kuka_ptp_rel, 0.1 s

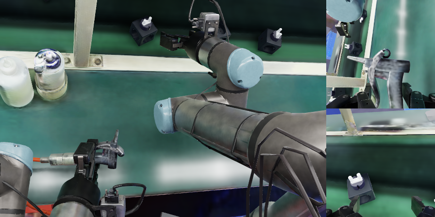R joints -61 -108 -135 19 95 -176, 547 -121 96, 57 43 -70, 50 -86 -12, 87. L joints -167 -84 -149 -21 141 -178, 147 -6 135, 79 0 -61, -58 -32 -75, 55. Camera -5 0 862, 38 -16 -91, 23 -94 27

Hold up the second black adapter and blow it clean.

R: PTP_REL {A1 -0.05, A2 1.07, A3 0.35, A4 -2.42, A5 -2.57, A6 4.87}
R: GRIP(87.6)
L: GRIP(14.0)
